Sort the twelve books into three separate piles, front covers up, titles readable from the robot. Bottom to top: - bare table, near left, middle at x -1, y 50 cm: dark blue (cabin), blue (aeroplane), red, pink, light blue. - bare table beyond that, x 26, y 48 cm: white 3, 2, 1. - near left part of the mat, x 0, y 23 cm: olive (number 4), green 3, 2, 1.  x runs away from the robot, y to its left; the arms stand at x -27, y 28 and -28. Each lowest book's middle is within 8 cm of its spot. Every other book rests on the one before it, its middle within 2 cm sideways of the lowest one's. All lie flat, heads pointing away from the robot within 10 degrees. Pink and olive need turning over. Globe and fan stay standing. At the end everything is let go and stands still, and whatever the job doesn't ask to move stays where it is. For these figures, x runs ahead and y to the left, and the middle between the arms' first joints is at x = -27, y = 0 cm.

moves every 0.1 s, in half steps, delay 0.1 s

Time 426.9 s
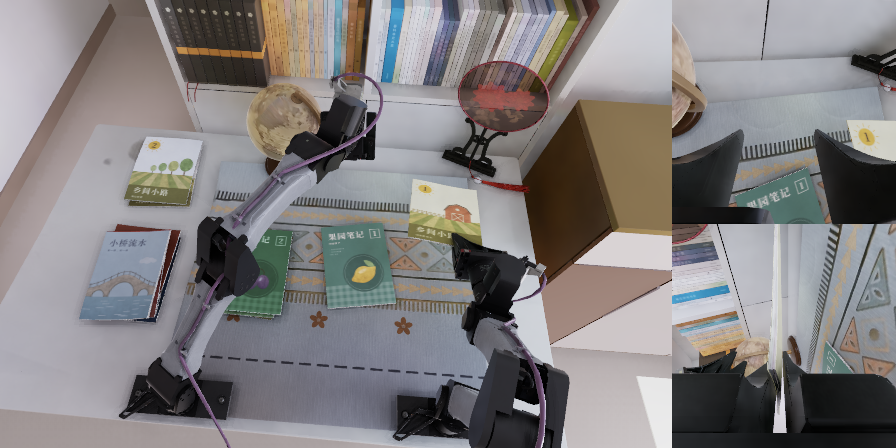C560 R574707364511533594493594467004 L512690419525553581596478484069

R553500458492560501497 L425426549518452466500
R552498452492560501497 L422418542518454464500
R551496448494562501497 L422412534519460460500
R551494446496562501497 L424408528519464457500
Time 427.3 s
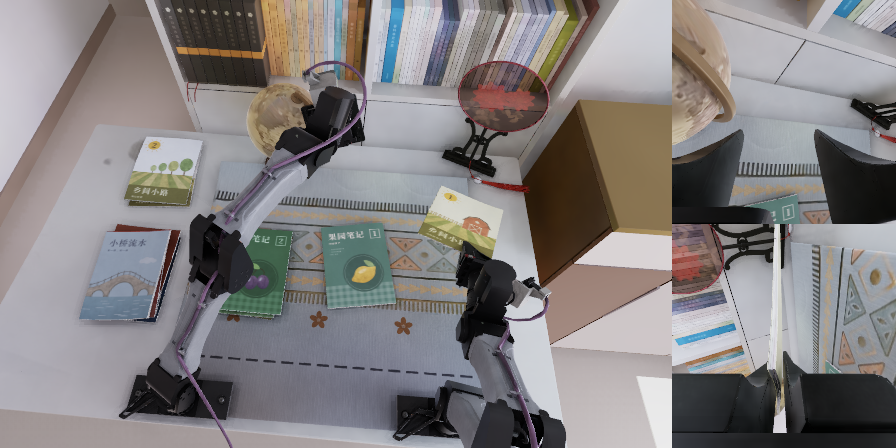C560 R579706357535538586484593466004 L504682426515543589593463502069

R545490449498562500497 L437416516516478452500
R538484454500564498497 L448424506512488449500
R508472491508550491497 L467440491508502453500
R488454526516538486497 L485452479503512456500
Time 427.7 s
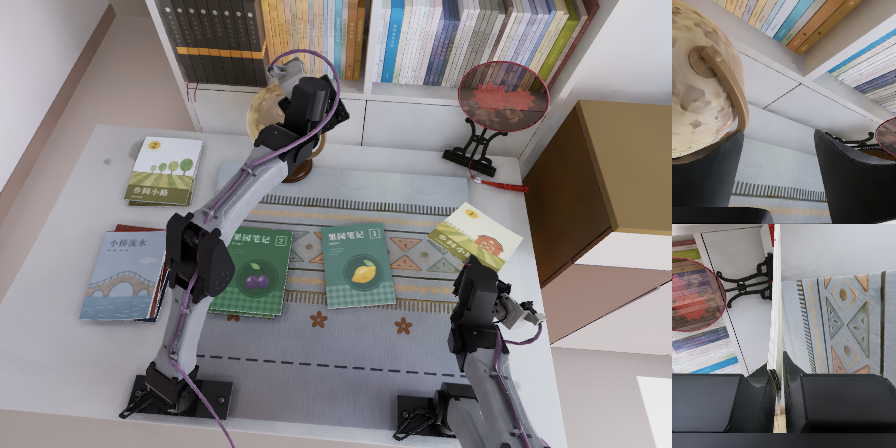C560 R580707349554542573477591465004 L496671429514532594581442508069

R479446543520528487497 L498462475500516464500
R472456546518518487497 L505468468497520467500
R464464549514510486497 L506470464497522469500
R453472553510502486497 L502470462495522469500
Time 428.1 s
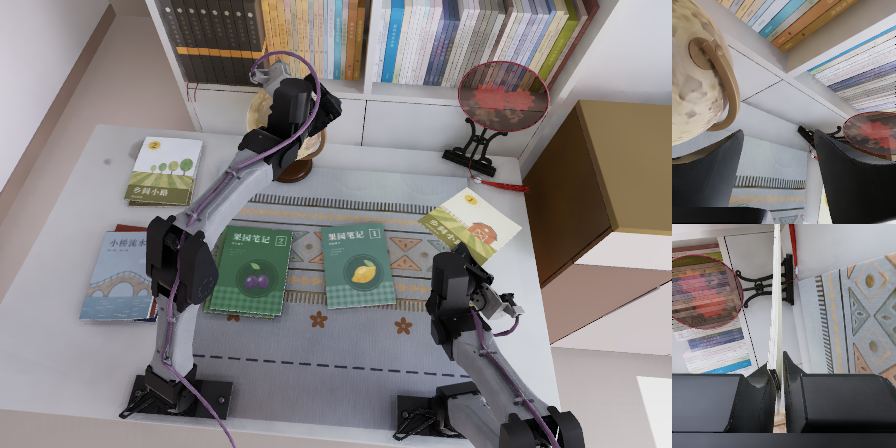C560 R573702357559531574481595475004 L496669424526531592571430503069

R465478539508502489497 L499468471498518475500
R462482536506500489497 L498470465496518475500
R450484543506496487497 L497476457494520475500
R435484552507492485497 L496478449492522472500
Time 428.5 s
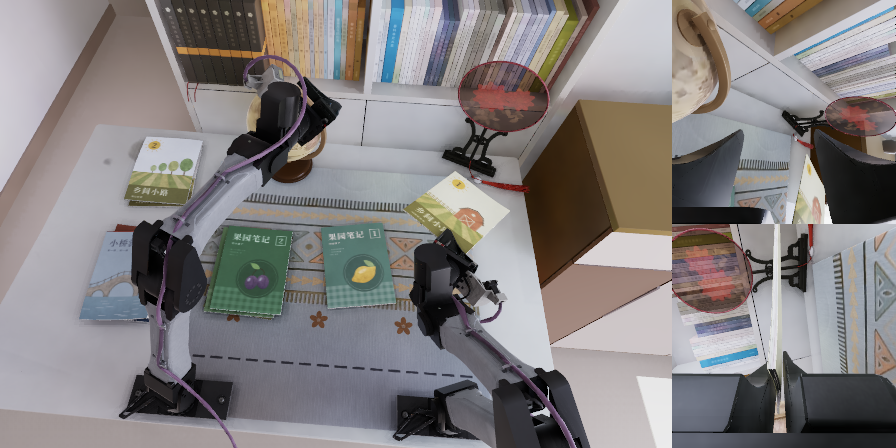C560 R565699364557525578484597481004 L497668418537531588563422501069

R453490539500494486497 L496474463496518477500
R452492535500494486497 L495476457493516479496
R443488539504492487497 L492482448489518478500
R425488547505488485497 L488486437486520475500
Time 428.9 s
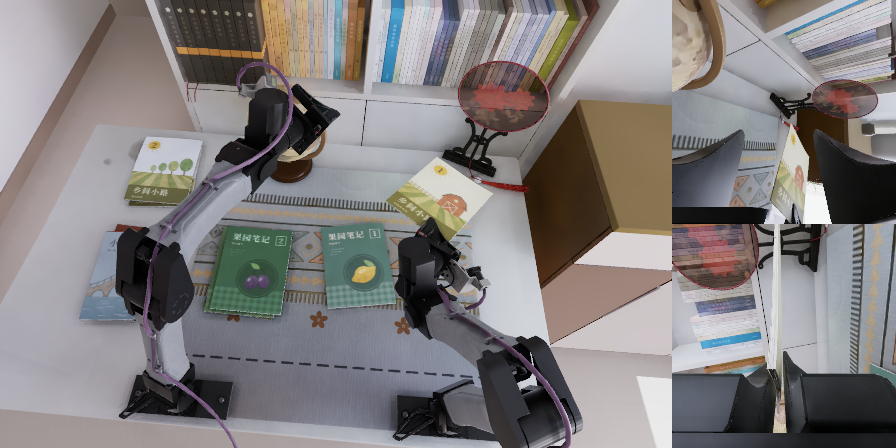C560 R555698371552519583488598485004 L497668411546532583555416501066

R446496534500492486497 L489480454491516478500
R444500531500492486497 L486484449489514478500
R436498534502490486497 L484492439485512479500
R416496541504486487497 L475498429480512476500
